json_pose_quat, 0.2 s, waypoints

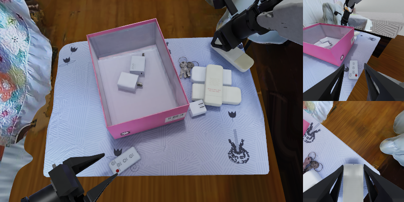R 716 -298 35, 41 25 -88, 53 -85 0, 53. L 379 72 90, 43 -83 -35, -89 -46 0, 50. Base. Camera 320 -25 551, 39 -5 -92, -16 -99 -1
{"right": {"position": [0.716, -0.298, 0.035], "rotation": [0.066, -0.931, -0.269, -0.237], "gripper": 0.053}, "left": {"position": [0.379, 0.072, 0.090], "rotation": [0.297, 0.703, -0.426, 0.486], "gripper": 0.050}, "base": [0.000, 0.000, 0.000]}

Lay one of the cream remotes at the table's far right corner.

{"right": {"position": [0.717, -0.296, 0.032], "rotation": [0.067, -0.932, -0.266, -0.238], "gripper": 0.012}, "left": {"gripper": 0.052}}
